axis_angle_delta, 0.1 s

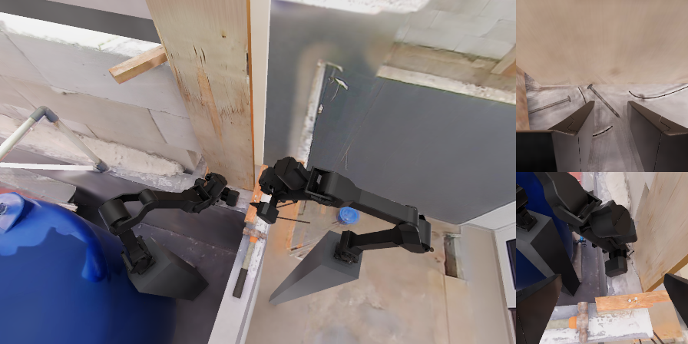R 143 -56 287, 31 69 -65, 92 -40 1, 86. L 290 89 14, 62 -27 -74, -40 -92 0, 27. Camera -176 -35 975, 49 -3 -87, -5 -100 1

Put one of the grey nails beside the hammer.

stay
